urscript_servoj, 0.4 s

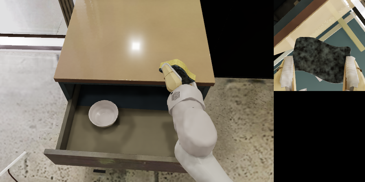R joints -53 24 77 94 -105 24 -54, 614 -191 351, 96 7 -26, 11 78 61, 107. Camera 179 -76 924, 55 2 -84, 3 -100 0
servoj([-0.9279, 0.4255, 1.3516, 1.6377, -1.8289, 0.4232, -0.9338])
rq_move(89)

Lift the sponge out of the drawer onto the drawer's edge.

servoj([-0.8091, 0.5490, 1.3346, 1.5745, -2.1498, 0.5483, -1.0344])
rq_move(149)
